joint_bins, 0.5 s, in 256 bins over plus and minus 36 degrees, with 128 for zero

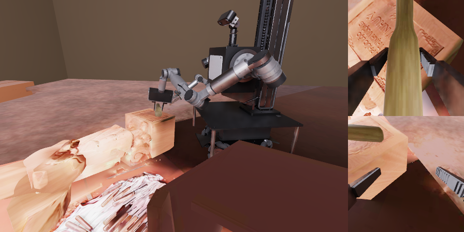R joints 65 -70 -69 -138 28 65 2, 317 -399 294, 79 0 -62, 0 -100 0, 92. L joints -137 -119 155 -64 -33 75 19, 422 -161 311, 13 -49 -86, -99 1 -15, 45. Camera 436 1045 702, -10 -93 -34, -99 10 0

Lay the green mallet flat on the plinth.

128 128 128 128 128 128 128 255 124 123 125 140 129 123 125 0
